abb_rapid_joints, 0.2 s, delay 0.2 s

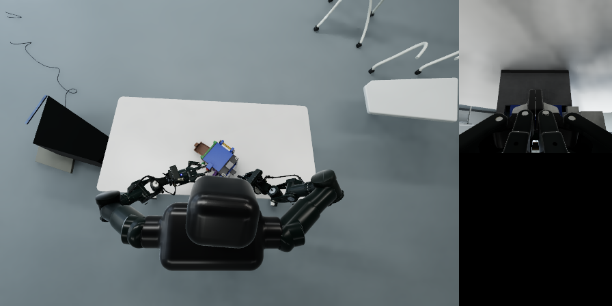R joints 58 -39 -29 109 -112 -10 -27, 275 -108 68, 44 56 -70, -79 61 -1, 3. L joints -23 30 -16 -76 133 32 -21, 304 61 122, 39 -89 -24, -92 -40 -1, 29. Camera 10 -45 1283, 31 0 -95, 2 -100 1
T_ROB_R: MoveAbsJ [58.1,-39.0,-29.2,109.0,-112.1,-9.9,-26.6], vmax, fine, tool0;
T_ROB_R: g_MoveTo 3.4;
T_ROB_L: MoveAbsJ [-23.3,30.3,-15.5,-76.3,132.8,32.1,-21.4], vmax, fine, tool0;
T_ROB_L: g_MoveTo 29.1;

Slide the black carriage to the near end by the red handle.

T_ROB_R: MoveAbsJ [57.6,-39.4,-28.8,109.0,-112.1,-9.7,-26.4], vmax, fine, tool0;
T_ROB_R: g_MoveTo 3.1;
T_ROB_L: MoveAbsJ [-21.9,29.1,-14.2,-79.9,136.2,30.2,-17.5], vmax, fine, tool0;
T_ROB_L: g_MoveTo 29.0;
